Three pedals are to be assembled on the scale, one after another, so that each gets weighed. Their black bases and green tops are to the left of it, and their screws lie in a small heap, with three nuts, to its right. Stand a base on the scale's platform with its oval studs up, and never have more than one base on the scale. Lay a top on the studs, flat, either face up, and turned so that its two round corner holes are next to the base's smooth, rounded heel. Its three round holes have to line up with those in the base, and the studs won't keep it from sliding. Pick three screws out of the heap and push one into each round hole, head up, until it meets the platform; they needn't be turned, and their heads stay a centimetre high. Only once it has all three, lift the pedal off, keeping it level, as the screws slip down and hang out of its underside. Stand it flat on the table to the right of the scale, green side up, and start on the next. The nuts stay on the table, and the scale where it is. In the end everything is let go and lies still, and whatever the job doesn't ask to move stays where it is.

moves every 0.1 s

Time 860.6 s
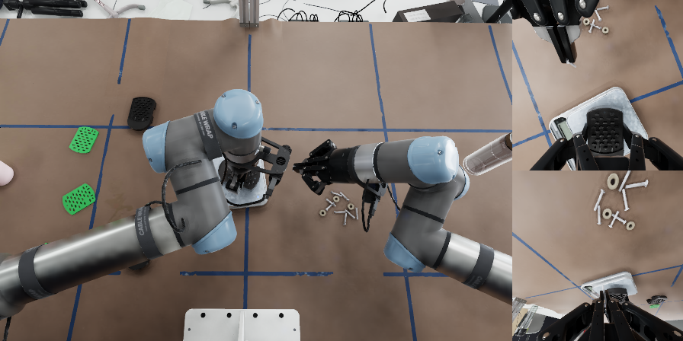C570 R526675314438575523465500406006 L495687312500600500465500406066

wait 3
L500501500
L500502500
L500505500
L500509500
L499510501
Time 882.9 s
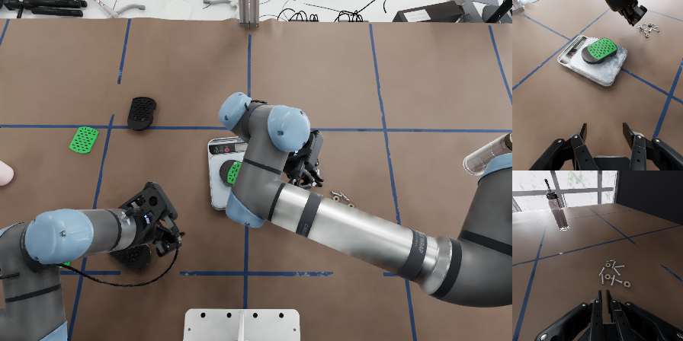C570 R544690309566571475464500407012 L454688283530593522559500419071

R534515486500499500500
R535518486
R527518489
R519517492
R512514495
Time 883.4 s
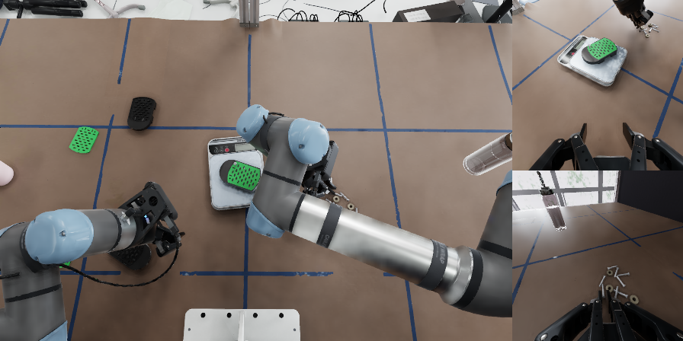C570 R553695306566570475465500406012 L454688283530593522559500419071

R507511498
R504507499
R502505500
R502503500
R502502500
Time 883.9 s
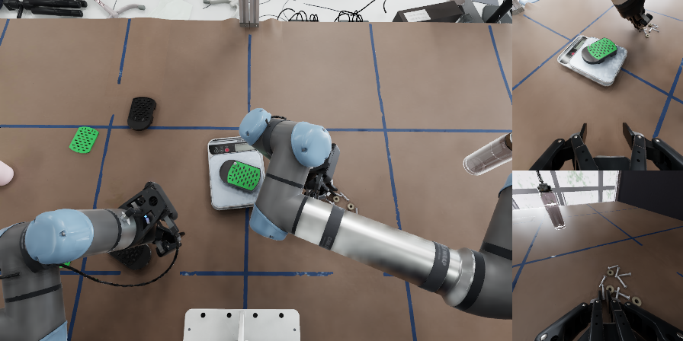C570 R554697305566571475465500406012 L454688283530593522559500419071

R502501500
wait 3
R501501500500500500487
R501501500500500500487
R501500500500500500487
R500499500
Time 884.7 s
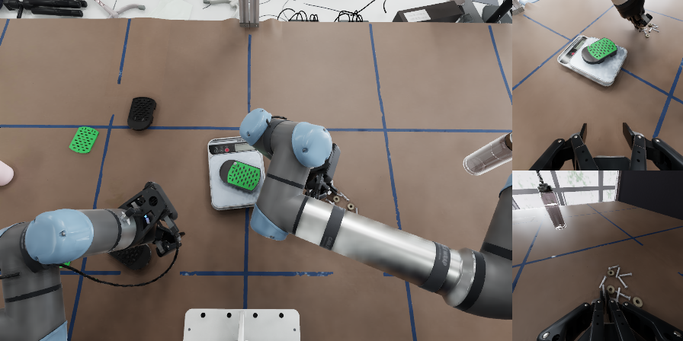C570 R555697305566571476466500406006 L454688283530593522559500419071

R497492499501500502493
R493485500501500504493
R478474501505500513493
R464465503508500521493
R442459505513500535493
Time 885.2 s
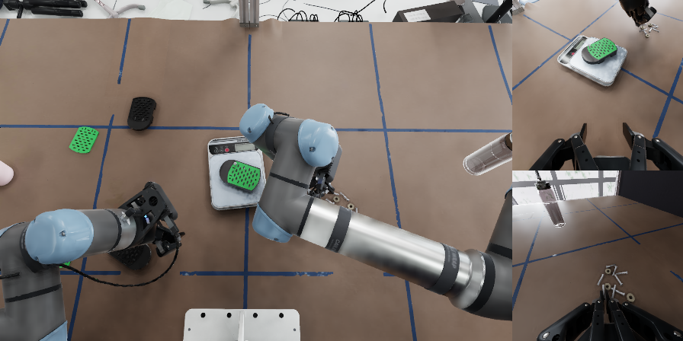C570 R550693305560577478466500406006 L454688283530593522559500419071

R424455507517500546493
R408456507520500555493
R398456508522500561493
R391459508523500565493
R387462508524500568493
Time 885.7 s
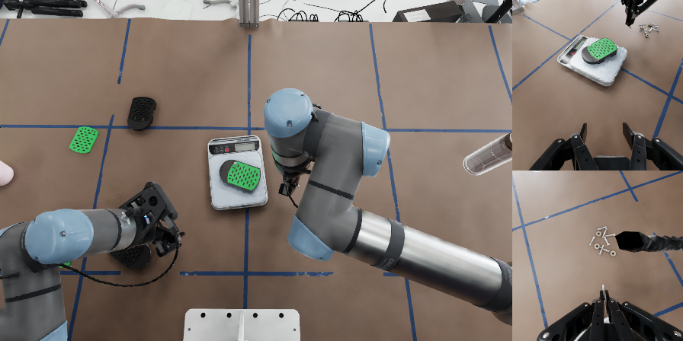C570 R526683308515599496466501406006 L454688283530593522559500419071

R389469506523500567493
R392476504522500566493
R408485503519500556493
R423495502516500548493
R446500501511500534493
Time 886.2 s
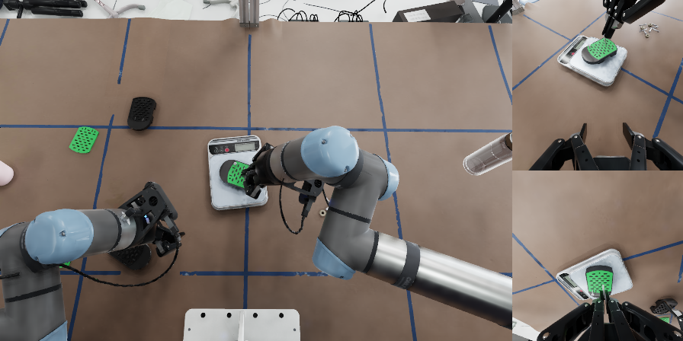C570 R493677310451585519465501406006 L454688283530593522559500419071

R467503500507500522493
R483503499504500512493
R491502499502500506493
R495501500501500503493
R497500500
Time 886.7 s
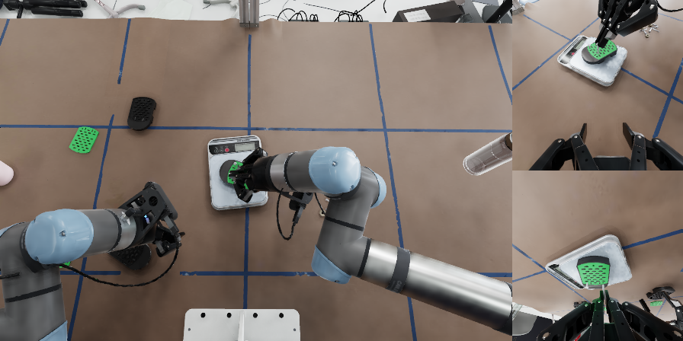C570 R487678310439576523465500406006 L454688283530593522559500419071

R498499500
R498499500
hold
hold
hold
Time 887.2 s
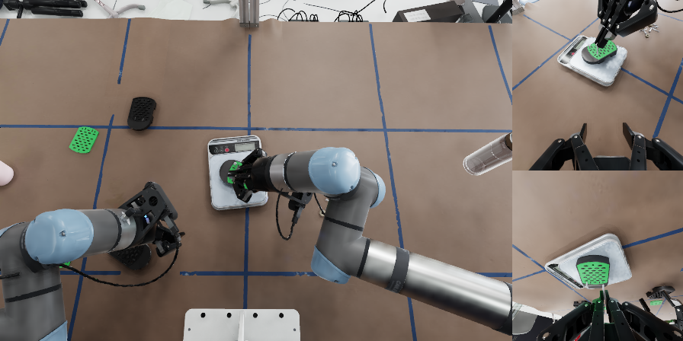C570 R487678310439576523465500406006 L454688283530593522559500419071

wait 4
R500501500
R500503500
R500504500
R499505501
R499505501
R499503501
R499502500
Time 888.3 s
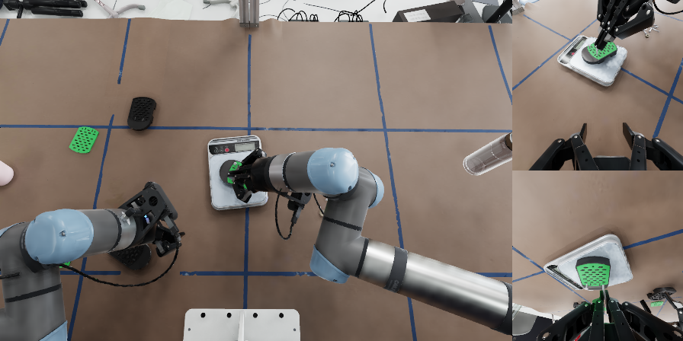C570 R487679311439576523465500406006 L454688283530593522559500419071

hold
R499501500
R499502500
R499503500
R500504500
R500505500
R500504500
